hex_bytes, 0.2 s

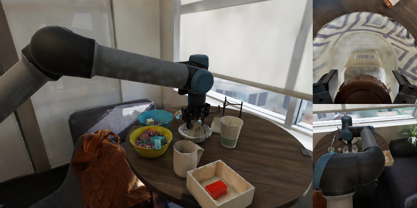R 163 393 729, -1 100 0, 90 0 43, 59. Camera 461, -1 37 93, 100 3 0

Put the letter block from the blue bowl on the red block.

801800784800800800445
